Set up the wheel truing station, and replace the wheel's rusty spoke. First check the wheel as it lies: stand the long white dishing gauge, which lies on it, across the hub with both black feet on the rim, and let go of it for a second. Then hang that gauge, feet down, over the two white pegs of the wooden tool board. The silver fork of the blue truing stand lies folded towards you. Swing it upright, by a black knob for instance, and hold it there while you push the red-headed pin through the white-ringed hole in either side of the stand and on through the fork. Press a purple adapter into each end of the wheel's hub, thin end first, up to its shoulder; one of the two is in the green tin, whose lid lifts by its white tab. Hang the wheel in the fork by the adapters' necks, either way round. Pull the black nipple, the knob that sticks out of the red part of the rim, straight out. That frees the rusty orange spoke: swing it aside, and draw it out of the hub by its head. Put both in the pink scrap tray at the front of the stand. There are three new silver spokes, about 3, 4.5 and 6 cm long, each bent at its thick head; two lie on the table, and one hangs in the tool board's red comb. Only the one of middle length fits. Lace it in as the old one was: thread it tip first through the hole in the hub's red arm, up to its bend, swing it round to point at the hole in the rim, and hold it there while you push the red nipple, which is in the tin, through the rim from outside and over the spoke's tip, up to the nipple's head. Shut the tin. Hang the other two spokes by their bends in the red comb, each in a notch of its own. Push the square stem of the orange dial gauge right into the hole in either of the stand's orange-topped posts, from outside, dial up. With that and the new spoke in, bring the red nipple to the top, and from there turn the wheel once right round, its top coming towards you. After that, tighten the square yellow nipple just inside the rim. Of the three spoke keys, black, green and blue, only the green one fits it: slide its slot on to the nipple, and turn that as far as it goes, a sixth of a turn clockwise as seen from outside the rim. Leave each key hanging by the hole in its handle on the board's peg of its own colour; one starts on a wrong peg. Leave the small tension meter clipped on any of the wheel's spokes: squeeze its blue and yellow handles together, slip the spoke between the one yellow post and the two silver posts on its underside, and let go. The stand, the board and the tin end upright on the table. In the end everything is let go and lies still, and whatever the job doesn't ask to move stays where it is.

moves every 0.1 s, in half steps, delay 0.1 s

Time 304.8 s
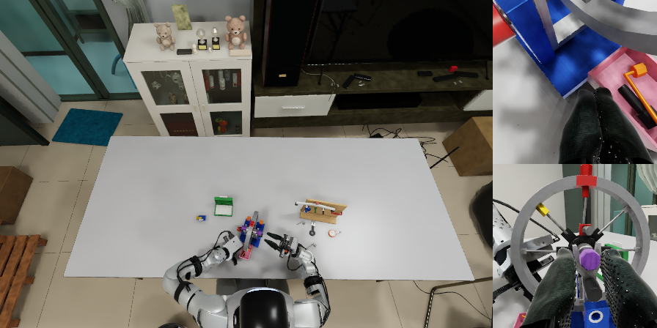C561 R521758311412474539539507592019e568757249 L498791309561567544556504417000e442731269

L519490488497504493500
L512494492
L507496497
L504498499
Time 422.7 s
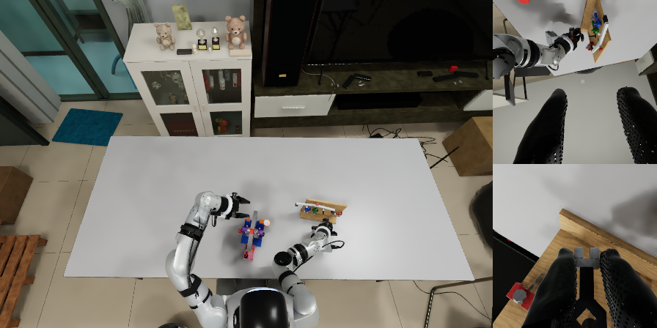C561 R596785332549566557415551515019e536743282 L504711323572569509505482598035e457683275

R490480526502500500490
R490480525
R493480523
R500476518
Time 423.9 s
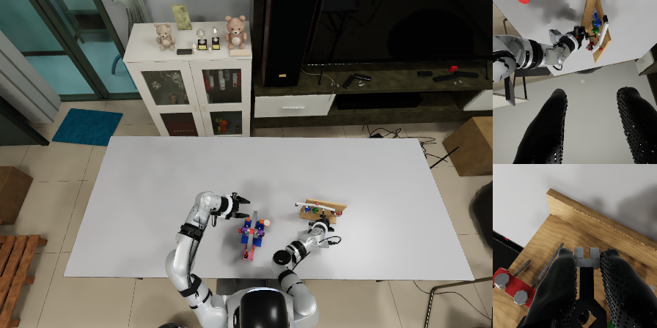C561 R593783336549566557415550515019e535741283 L504711323572569509505482598035e457683275

hold
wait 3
R502498500500502498490
R503494503501504496490
R502496502
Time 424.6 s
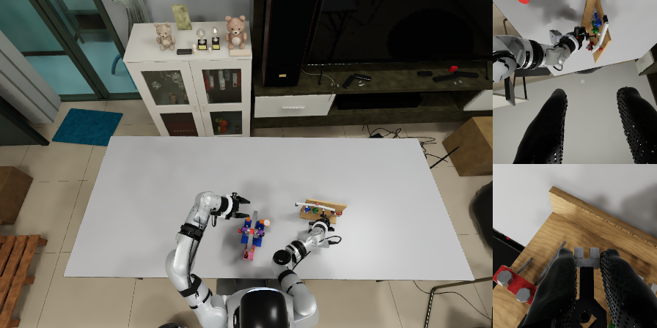C561 R594782336550565557415551516019e535741283 L504711323572569509505482598035e457683275

hold
hold
hold
hold
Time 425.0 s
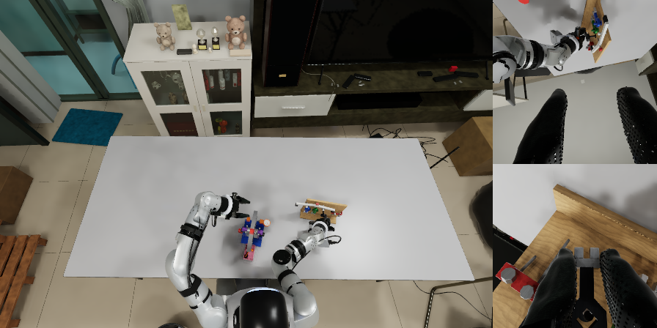C561 R594782336551565556416552517019e535741283 L504711323572569509505482598035e457683275

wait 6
R500500502
R501500506
R502500509
R504500509498502500490
R505498505
R503500503
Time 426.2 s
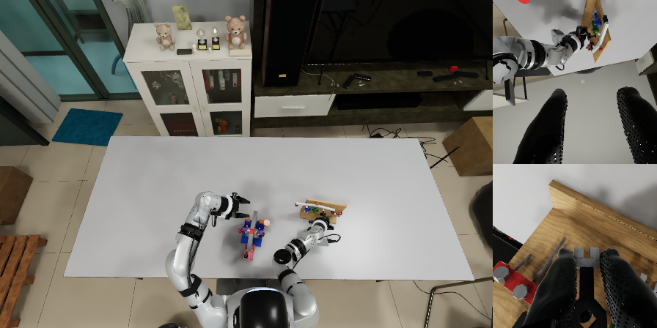C561 R594782338551565556416552516019e535740283 L504711323572569509505482598035e457683275

hold
R504498501
R504498499
R504498499
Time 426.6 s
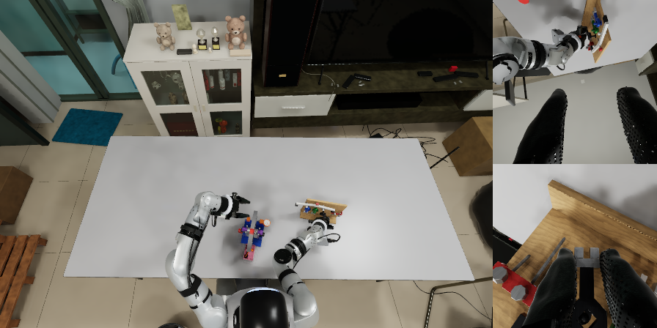C561 R594782338551566555416552516019e536740284 L504711323572569509505482598035e457683275

R502498500
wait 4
R501500506
R504500511
R502502511
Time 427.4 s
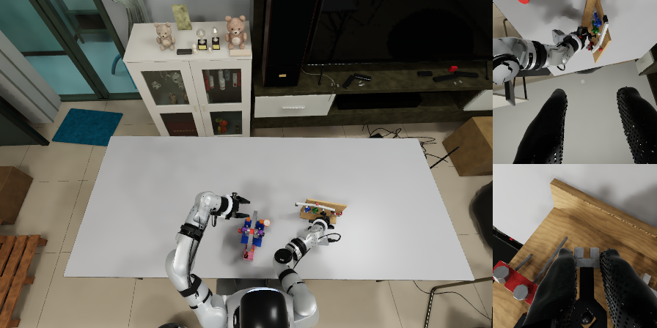C561 R594782338551565556416552517019e536740284 L504711323572569509505482598035e457683275

R499504512
R501504515
R502504509
R499504504
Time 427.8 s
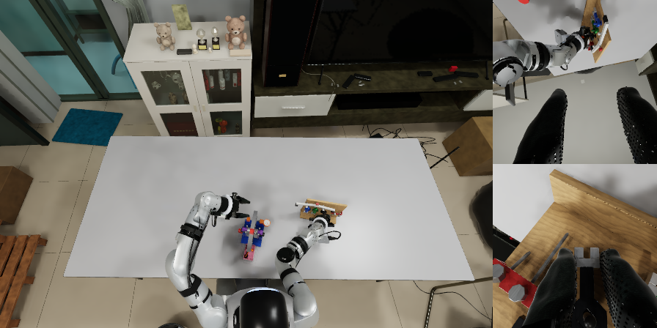C561 R595782341551565556416552517018e538739285 L504711323572569509505482598035e457683275

R498504500500500500514
R498504500500500500512
R498502500500500500510
hold
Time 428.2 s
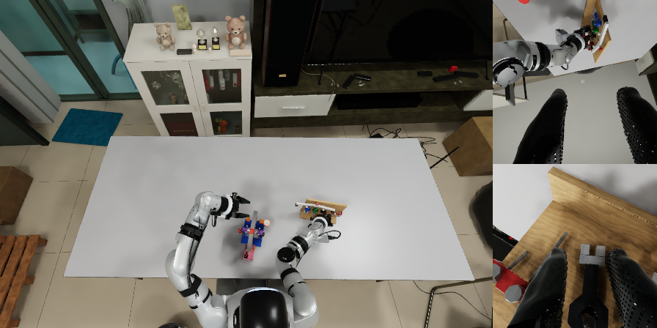C561 R595782341551565556416552517029e538739285 L504711323572569509505482598035e457683275

R498504500
hold
hold
hold
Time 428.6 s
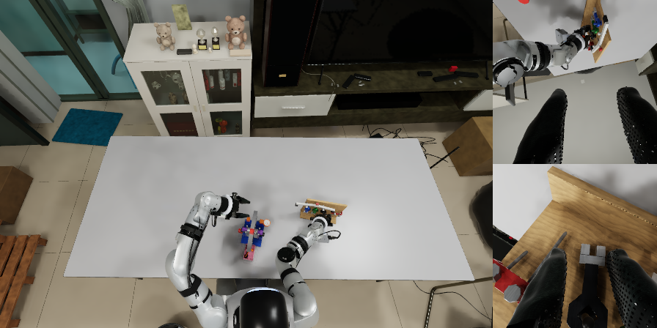C561 R595782341551565556416552516029e538739285 L504711323572569509505482598035e456683275

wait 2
R492490490 L482524498498486500500
R482480482 L464548496496470499500
R477470474 L451566491492460498500
R485460474 L452576487489460502500
R495468485 L451576489491460502505
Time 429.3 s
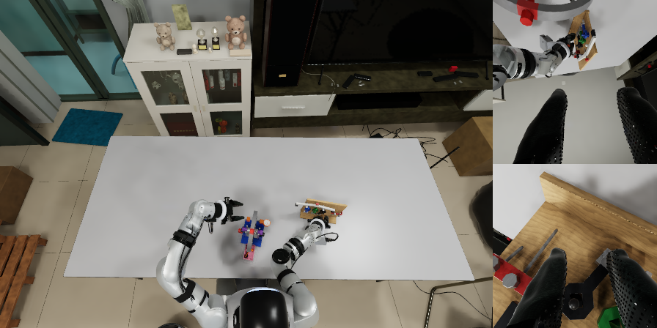C561 R591781338550566556415551516029e533739284 L498718323571568521486484598035e450685270

R499480494 L451576489492460500505
R504488499 L451576489492458500500
R502490500 L452576487492458500500
R502492502 L453576490490460500500
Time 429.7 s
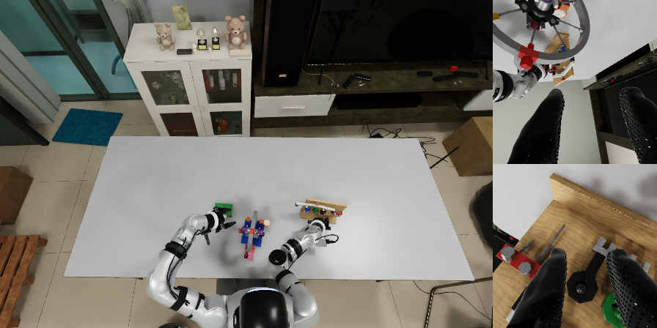C561 R590778336551566555416551517029e531739283 L488730322563568537461487591039e443688264

R501492504 L453578492490460500500
R499494504 L452576495490460498500
R502494502 L451574497492458498500
L452570504492458498506
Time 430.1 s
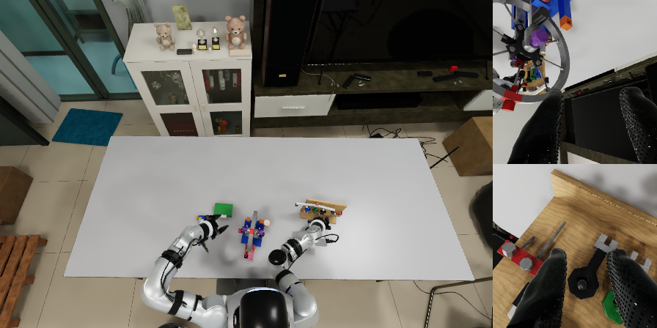C561 R590777336551565556416552516029e531739283 L479742321552570549439491578039e439692260

L453568508492460498506
L470546506497474497500
L469544511497474497500e494524509
L461550518497468497500
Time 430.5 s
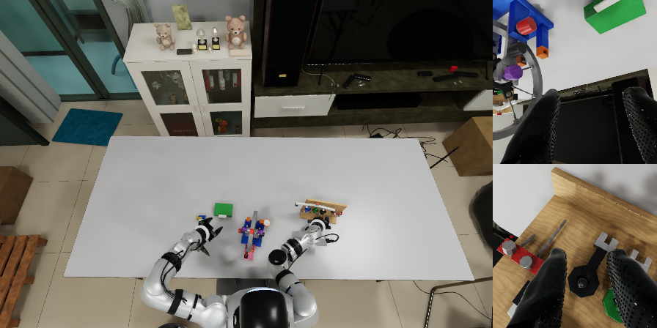C561 R590777337551565556416552516029e531739283 L471753322541572556423494564045e437696261

L471534518498476498500
L472530524500474498500
L466542525498468498500
L469540520497474497500
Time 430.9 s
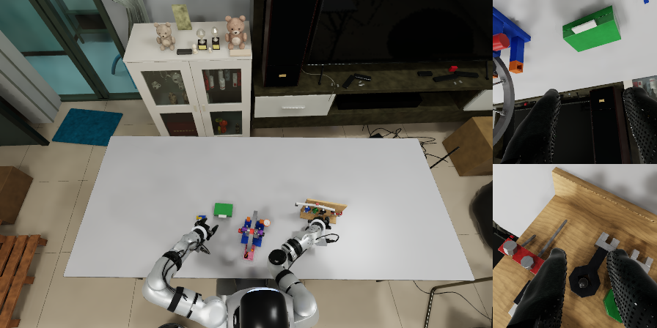C561 R590777337551565556416552516029e531739283 L465761326532573561413496550045e437699263

L467538521499472496505
L460546524498468498505
L469540520498472498500
L468534524498472498500
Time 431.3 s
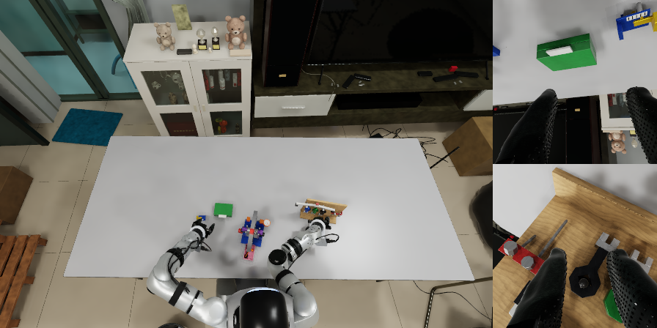C561 R590777337551565556416552516029e531739283 L459770329521574563406498534049e439703268

L467534521498472498500
L465540519497474497500
L475522513500482498500
L479518510500484498500
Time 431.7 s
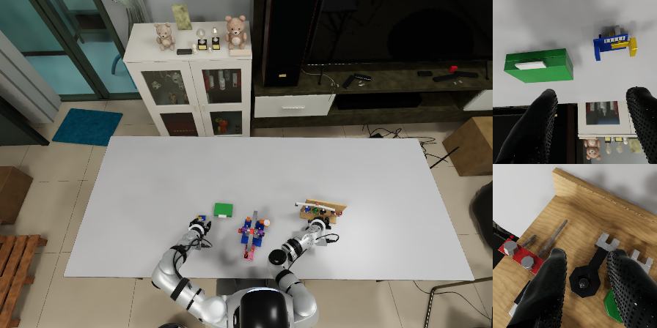C561 R590777337551565556416552516029e531739283 L454776332512575565402499520049e440708272

L484518507500486498500
L484522507498486498500
L484516507498488498500
L485514505498490500500
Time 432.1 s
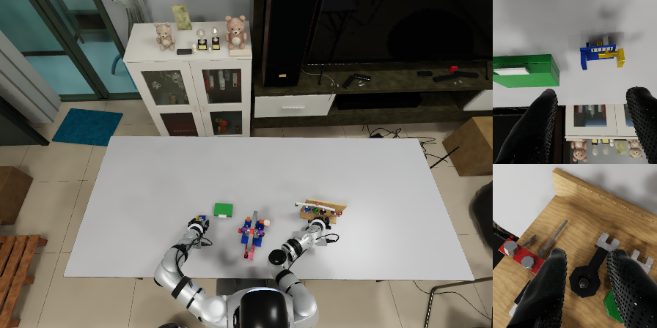C561 R591777337551565556416552516029e531739283 L451779334508575565401500512049e441710274

L487514503498490500500
L489516504498490500500
L489516504498490500500
L489512502498492500500
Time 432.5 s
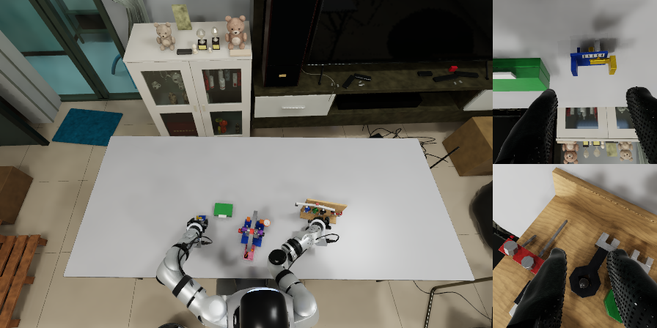C561 R591777337551565556416552516029e531739283 L449781335504576565400500506049e442712275

L492508498
L497506497
L499506496
L499504496
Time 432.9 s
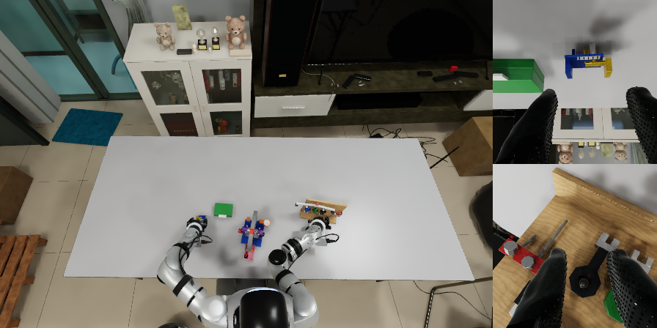C561 R591777337551565556416552516029e531739283 L448782336503576565400500504049e442713275

L499504494
L499504496
L499504496
hold
hold
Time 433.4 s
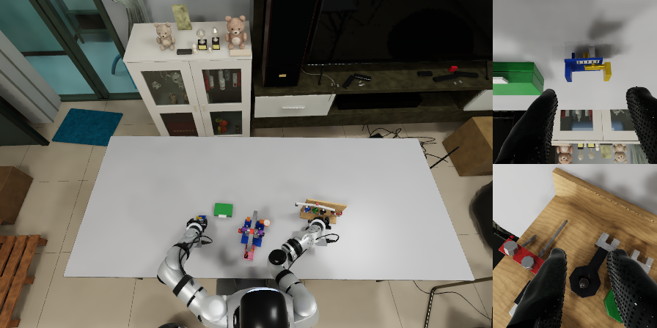C561 R591777337551565556416552516029e531739283 L448782335502576565400500503049e442713275

hold
L500510508500498500500
L502518517500494500500
L499520522500492500500
L495510515502494500500
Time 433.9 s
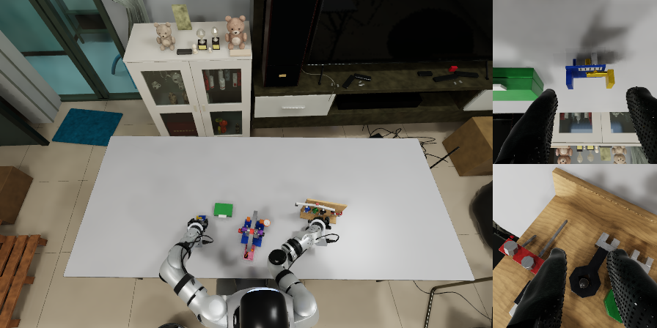C561 R591777337551565556416552516029e531739283 L449785337501577564400500502049e443715277

L495508513502496500500
L499508512
L499510514500496500500
L499506512
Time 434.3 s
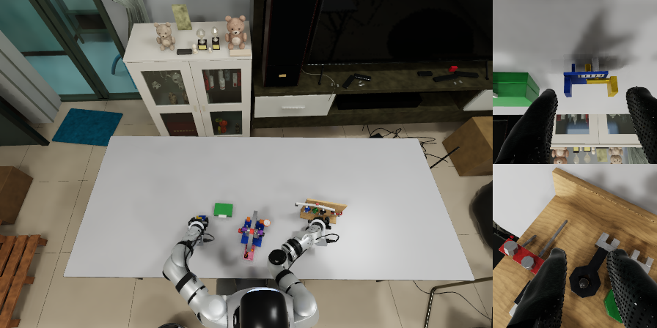C561 R591777336551565556416552516029e531739283 L448787339500577564400500500049e445718278

L497508512
L497510512
L497508512
L498504508502500500460
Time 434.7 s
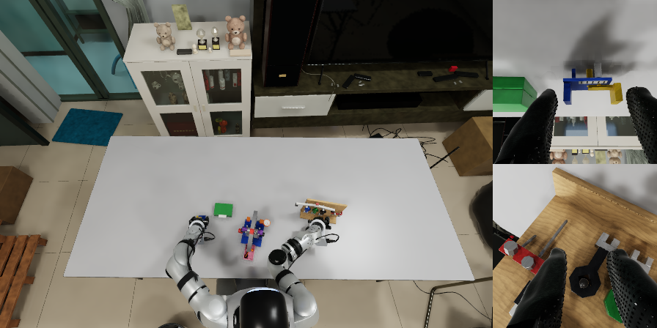C561 R591777336551565556416552516029e531739283 L449789340499577564400500499049e447720279

L497500503502500500460
L498500502502500500464
L498500502500500502467
L500500502500500502467
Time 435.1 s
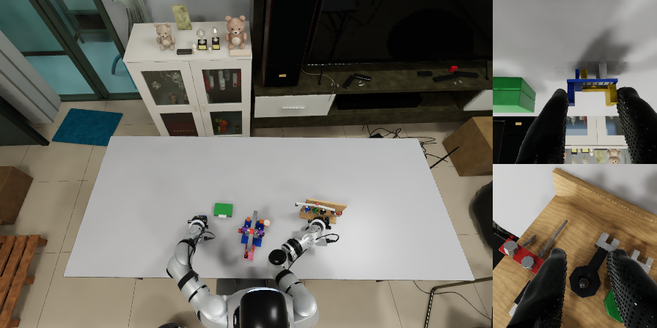C561 R591777336551565556416552516029e531739283 L448789341499576564400500499033e447720280

L500500500500500502467
hold
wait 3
L500474500
L500450500
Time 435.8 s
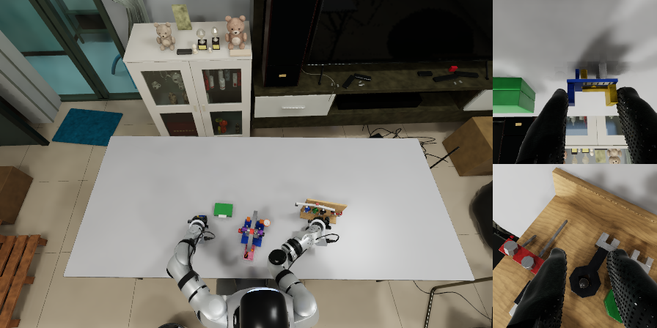C561 R591777336551565556416552516029e531739283 L448789341499576564400500499033e447719279

L482444480500498484490
L469456456499496467490
L469466446499498457490
L496470454501504451490
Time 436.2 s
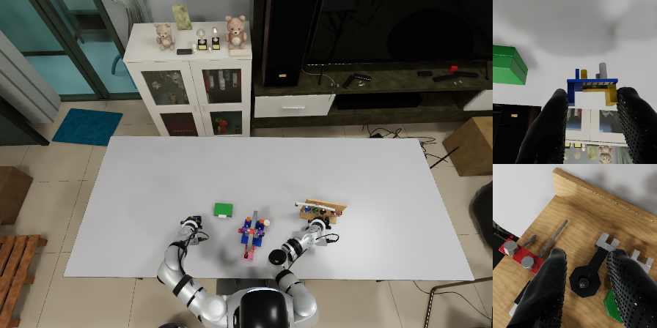C561 R591777336551565556416552516029e531739283 L443780336505576564401509496033e442713274

L513472460503510451490
L521476462504512454490
L533480462506514456490
L540478466506516456490
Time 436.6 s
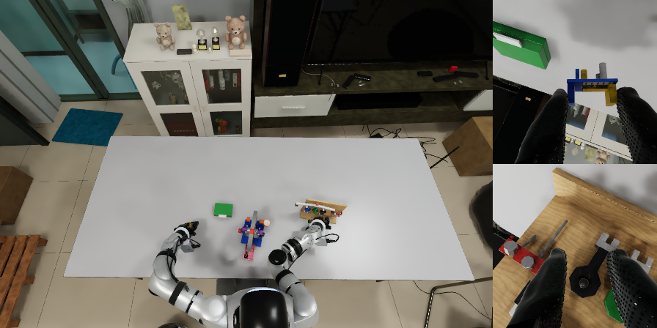C561 R591777336551565556416552516029e531739283 L444776329528571564407536501033e437710267

L546478467506518454490
L548478468506518454490
L552480471506516456490
L551478472505516458490
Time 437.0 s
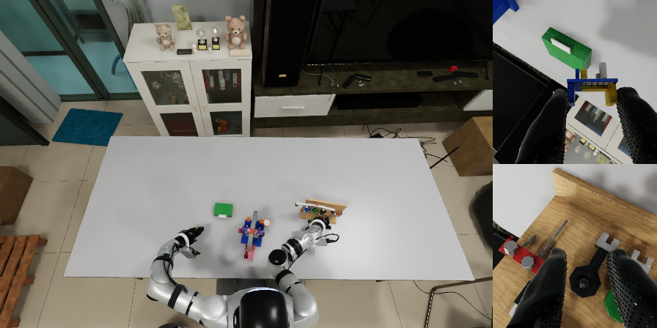C561 R591777336551565556416552516029e531739283 L452773322553559561420559512033e435711264

L557480474506516456490
L561480473504516456490
L565482476504516454490
L564480477506514454490
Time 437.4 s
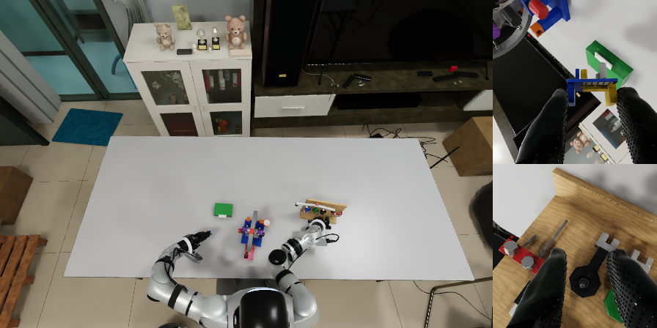C561 R591777336551565556416552516029e531739283 L462770317571543555439576520033e435714264

L566482478504514454490
L568480480506512456490
L576482482504512456490
L578484482502512455490
